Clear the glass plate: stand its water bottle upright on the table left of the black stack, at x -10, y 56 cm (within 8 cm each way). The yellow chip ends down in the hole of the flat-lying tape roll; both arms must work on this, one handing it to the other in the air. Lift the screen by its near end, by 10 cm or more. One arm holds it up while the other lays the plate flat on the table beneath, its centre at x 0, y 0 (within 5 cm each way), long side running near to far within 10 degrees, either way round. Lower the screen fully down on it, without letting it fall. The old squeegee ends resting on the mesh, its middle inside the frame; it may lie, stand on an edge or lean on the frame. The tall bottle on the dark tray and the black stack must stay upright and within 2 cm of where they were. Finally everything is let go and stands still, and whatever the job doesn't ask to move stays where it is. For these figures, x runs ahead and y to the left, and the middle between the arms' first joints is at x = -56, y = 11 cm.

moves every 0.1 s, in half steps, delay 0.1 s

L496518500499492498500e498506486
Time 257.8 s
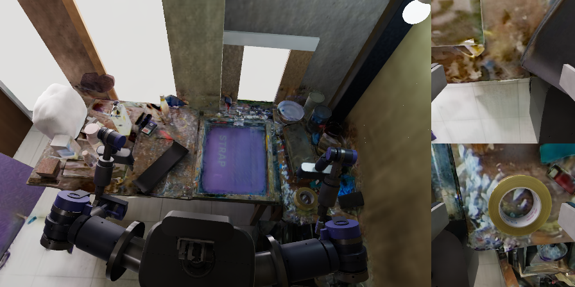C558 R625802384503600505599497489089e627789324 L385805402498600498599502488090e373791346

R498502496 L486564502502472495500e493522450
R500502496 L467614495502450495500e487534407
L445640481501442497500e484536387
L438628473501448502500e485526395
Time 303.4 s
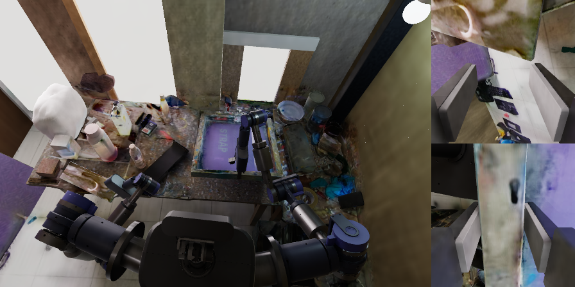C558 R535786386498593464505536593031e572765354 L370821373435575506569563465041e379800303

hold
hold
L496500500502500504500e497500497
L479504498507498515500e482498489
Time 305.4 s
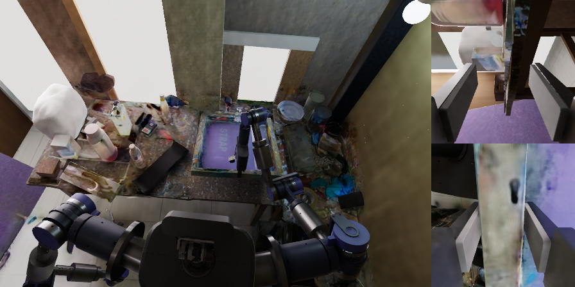C558 R535786386498593464505536593030e572764355 L365840355458501591500600499040e336779275

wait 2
L491508539e499506518
L477520614e494516551
L474514628e493516558
L485502568e497508532
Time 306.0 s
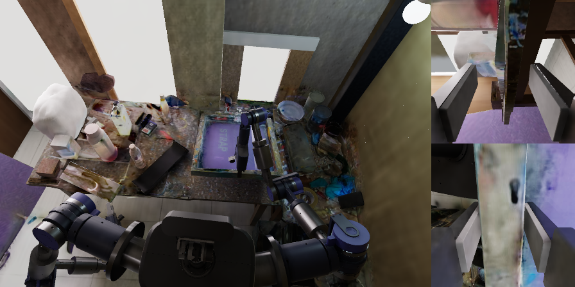C558 R535786386498593464505536593030e572764355 L362842369459501591500600499040e335780280

L496500515
hold
hold
hold
L500500500500500500460
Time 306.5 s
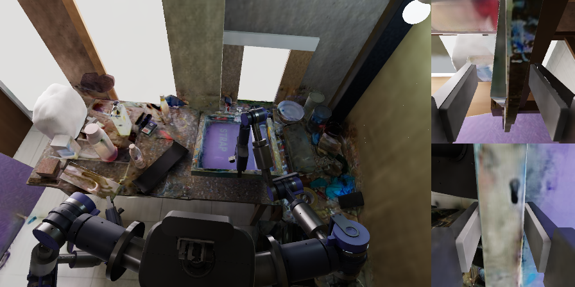C558 R535786386498593464505536593030e572764355 L361842374459500591500600500040e334781283

L500500500500500500460
L500500500500500500479
L500500500501500497494
L502500499501500497494
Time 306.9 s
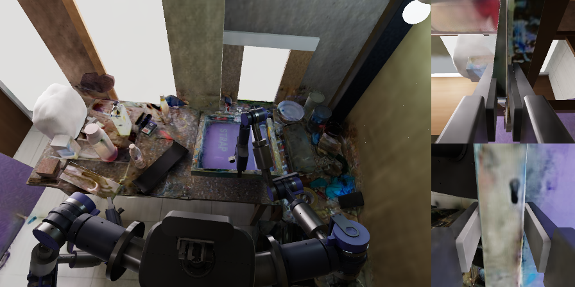C558 R535786386498593464505536593030e572764355 L361842374459500591499600500007e334781283

L502502499499500498494
L502490490501502502494
L503476481504506505494
L506454464505510506494
L509436452505514511495
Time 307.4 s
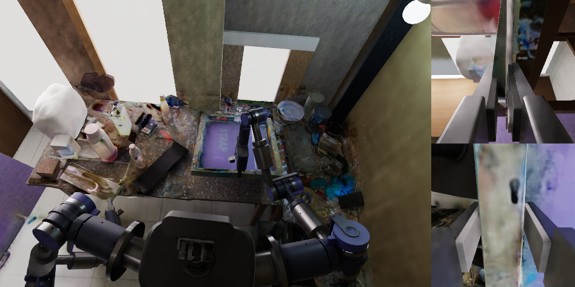C558 R535786386498593464505536593030e572764355 L362839371462499592499600501007e332779282

L510424440502518510495
L509418437500518504495
L508416435499518503495
L508418435499520503495
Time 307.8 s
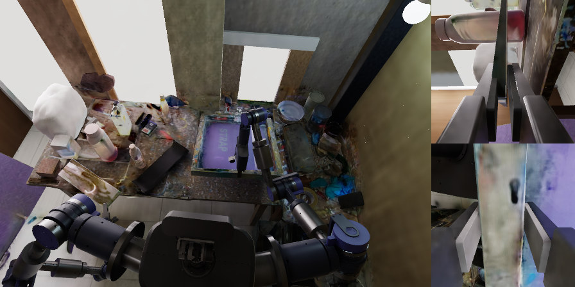C558 R535786386498593464505536593030e572764355 L364824359474497596496600502007e321768278

L510414434502520504495
L508418435500518504495
L505450463499510503495
L500486489
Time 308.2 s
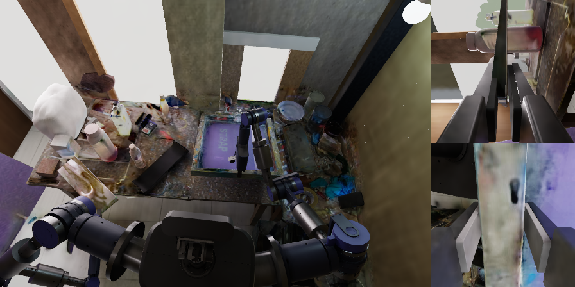C558 R535786386498593464505536593030e572764355 L366807346487497599496600503007e311755276

hold
hold
hold
L517498488499504503495e505502496
L564498456497514503495e513508481
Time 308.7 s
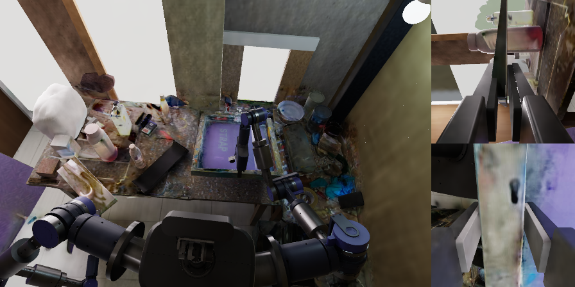C558 R535786386498593464505536593030e572764355 L366807345488497599495600502007e311753275

L617494414495526502495e527514462
L658480378494534501495e536518449
L678458359495538498495e544516441
L676434355498538496495e545514440
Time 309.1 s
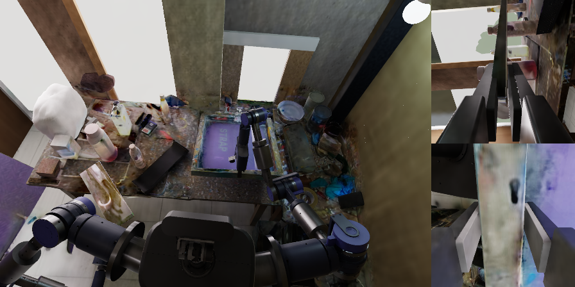C558 R535786386498593464505536593030e572764355 L393803325509500600494600500007e316756267

L654420369502532495495e543510445
L613426396504524494495e538506457
L566450437505514496495e523502472
L524480476e510502489
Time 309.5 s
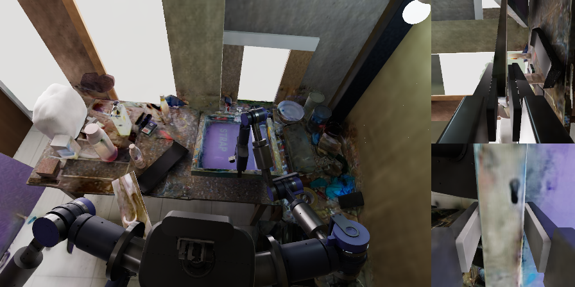C558 R535786386498593464505536593030e572764355 L422788300530498596498600503007e324758257

L505496496
hold
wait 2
L513510505501502502495e506508504
L550538519504510500495e523534512
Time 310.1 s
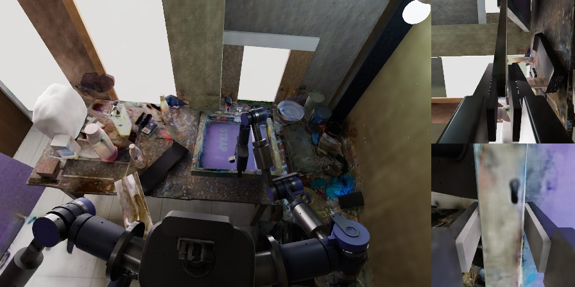C558 R535786386498593464505536593030e572764355 L424787299531497595498600503007e326760257

L597574540505518498495e547566527
L637602565507524497495e573592544
L669616593508526499495e596608562
L691622618505528502495e615610580
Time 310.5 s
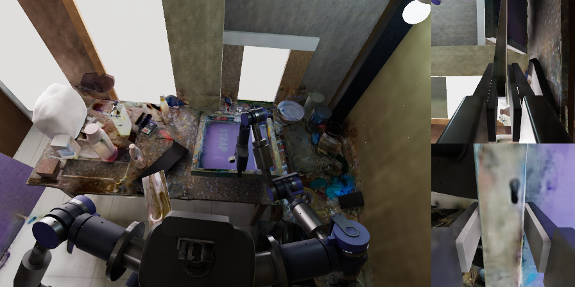C558 R535786386498593464505536593030e572764355 L447805309545493589500600507007e338773264

L705616644503528501495e628604600
L707598661501524502495e638590611
L693572661499522503495e635568615
L675548649496518502495e624544609
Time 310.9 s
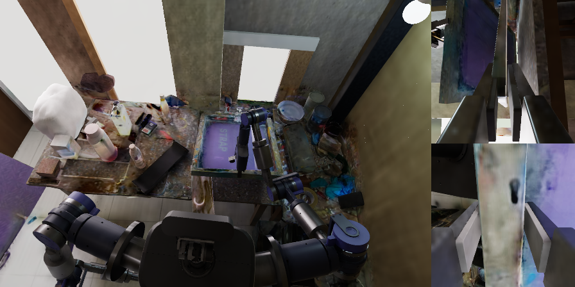C558 R535786386498593464505536593030e572764355 L489830339561494579500600508007e363793283

L650528634494514501495e612528597
L614510602494512501495e584512574
L568502559498508501495e551504545
L522498521e520502515
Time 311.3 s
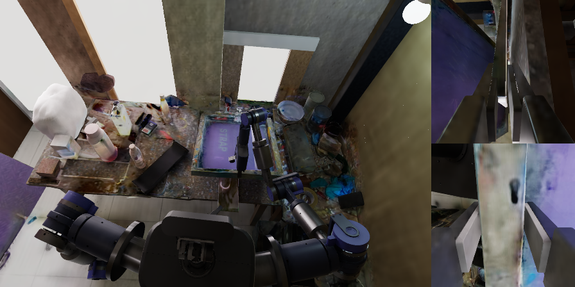C558 R535786386498593464505536593030e572764355 L517836363569498572499600504007e383799301

L505496506
hold
hold
hold
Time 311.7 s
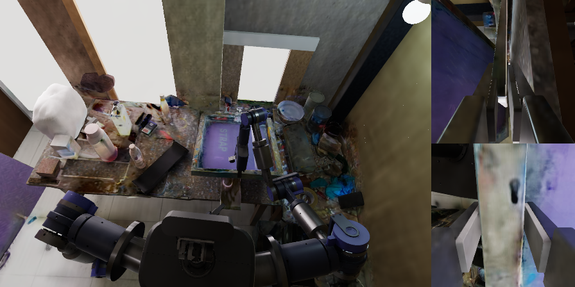C558 R535786386498593464505536593030e572764355 L519836365570498572499600504007e386800303

hold
L503512503497502499495
L507522506496504500495
L508526507494504501495
L507522506496504500495
L503518503
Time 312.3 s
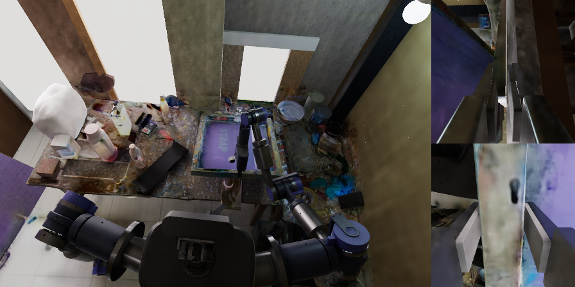C558 R535786386498593464505536593030e572764355 L520840366571500570499600501007e387800305

L501518502
L500514500
L502510499
L500508500
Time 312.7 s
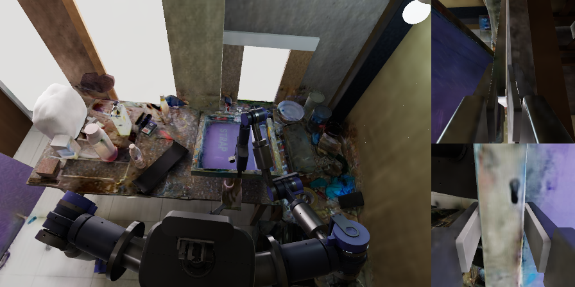C558 R535786386498593464505536593030e572764355 L521841367571498570500600503007e388800307

L500508500
L500506500497500499519
L500504500497500499519
L500504500497500499510
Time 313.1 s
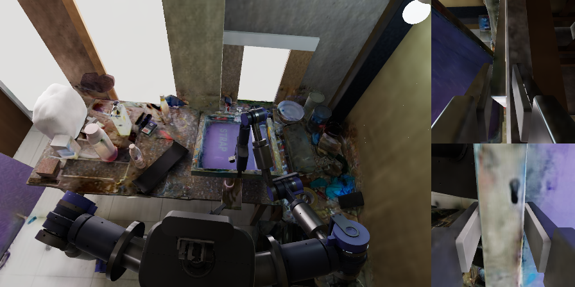C558 R535786386498593464505536593030e572764355 L521842367571498570500600503020e389800307

L499502498
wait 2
L500502489
L500502476
L500502471
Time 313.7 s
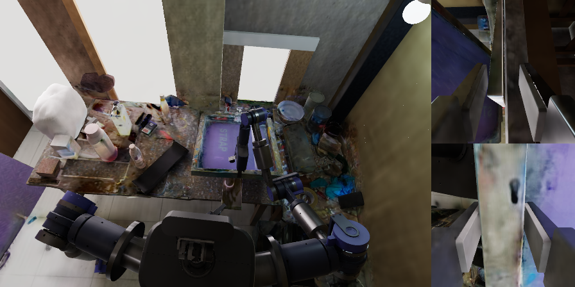C558 R535786386498593464505536593030e572764355 L521843365572499570500600502025e389800306

L502502471
L502500471
L502500471
L502502475
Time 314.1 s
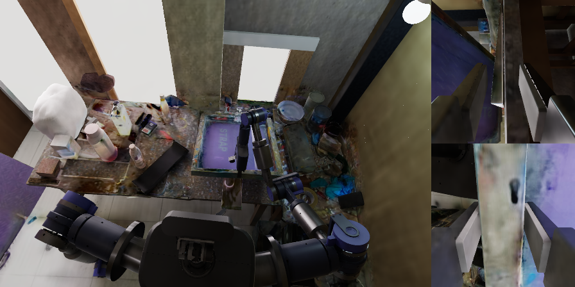C558 R535786386498593464505536593030e572764355 L521843359572499570500600501025e389800303

L499500478500500500476
L498500481500500500476
L499502498497500499494e500500511
L501502513e500500520
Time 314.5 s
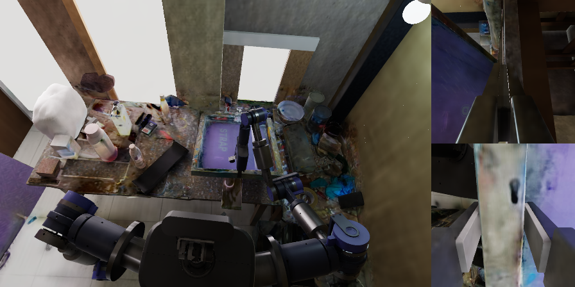C558 R535786386498593464505536593030e572764355 L521842355572499570500600501000e389799301

L504500523
L502500528
L502500530
L504502529
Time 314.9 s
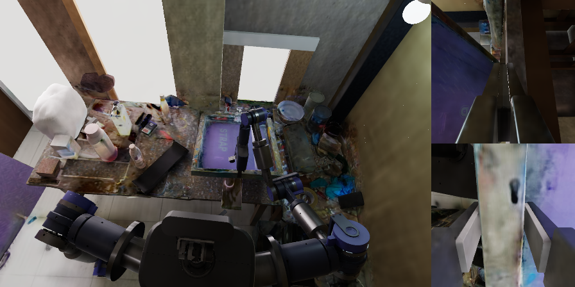C558 R535786386498593464505536593030e572764355 L522842359572499570500600502000e390800304

L503500527
L502500523
L500502520
L501502517
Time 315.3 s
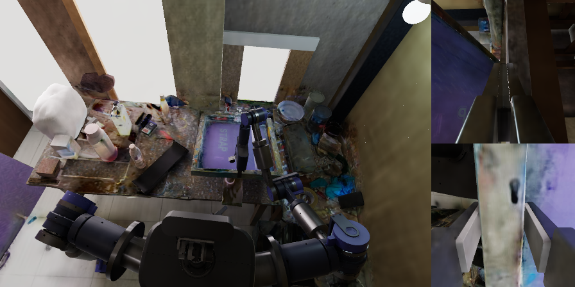C558 R535786386498593464505536593030e572764355 L523842364572499570500600502000e390800307

L500500515
L499500513
L500502511
L501502508
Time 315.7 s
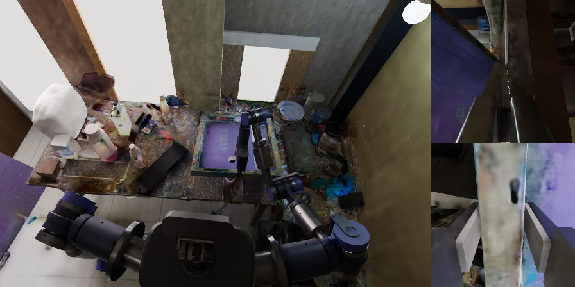C558 R535786386498593464505536593030e572764355 L523842367572499570500600502000e390799309

L501502506
L480470494492500506500
L459436481486500513500
L445430476482500513500
